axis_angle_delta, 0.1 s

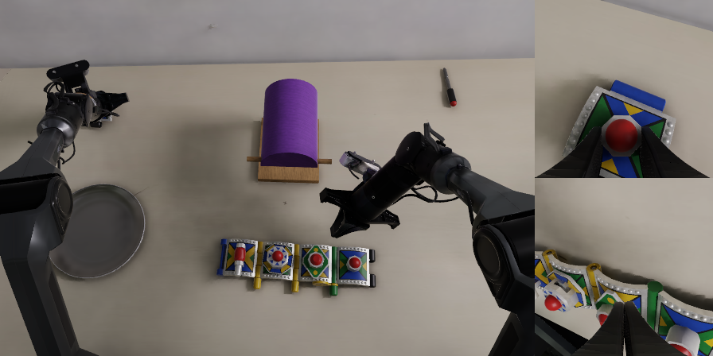R 282 -109 66, -27 51 -82, -13 -86 -50, 0. L 580 413 43, 57 19 -80, 31 -95 -1, 26. Camera 10 -1 872, 43 3 -90, 1 -100 -3

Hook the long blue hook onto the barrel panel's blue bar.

right position: 0.0 0.0 0.0
left position: 0.0 -0.1 3.9; rotation: -0.33 -0.93 -0.17 0.6; gripper: 0.0
